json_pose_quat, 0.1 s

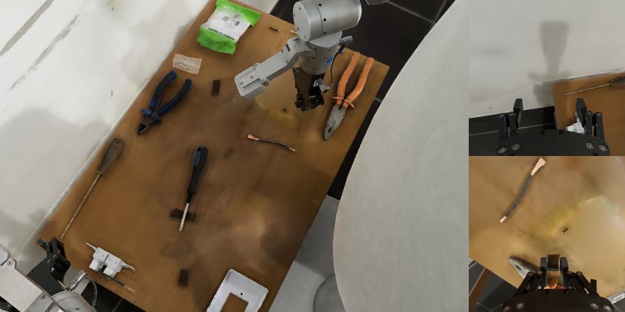R 246 -291 60, 1 -2 -100, 73 -69 3, 17. L 463 219 199, 79 -15 -59, -18 -98 1, 69. Camera 147 201 862, 19 -37 -91, -89 -46 0
{"right": {"position": [0.246, -0.291, 0.060], "rotation": [0.013, 0.918, 0.396, 0.003], "gripper": 0.017}, "left": {"position": [0.463, 0.219, 0.199], "rotation": [0.046, 0.889, -0.077, 0.449], "gripper": 0.069}}

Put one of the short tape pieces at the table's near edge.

{"right": {"position": [0.208, -0.228, 0.058], "rotation": [0.001, 0.962, 0.273, -0.002], "gripper": 0.014}}
